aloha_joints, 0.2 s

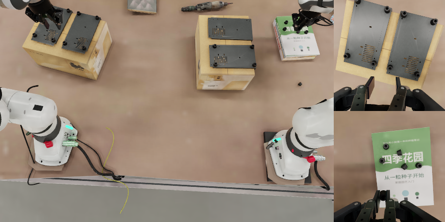R joints -1 8 -4 -129 4 137 -9, 536 -566 156, 1 2 -100, 4 -100 -2, 15. L joints -9 -30 5 -148 3 118 -6, 378 509 294, 0 0 -100, 2 -100 0, 44. Camera -278 22 1205, 33 1 -94, 5 -100 1
[-0.158, -0.516, 0.087, -2.580, 0.057, 2.057, -0.110, 0.51, -0.016, 0.140, -0.073, -2.248, 0.064, 2.396, -0.153, 0.18]

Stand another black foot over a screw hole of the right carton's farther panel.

[-0.158, -0.516, 0.087, -2.580, 0.057, 2.057, -0.110, 0.50, 0.036, 0.058, -0.043, -2.278, 0.011, 2.326, -0.006, 0.01]
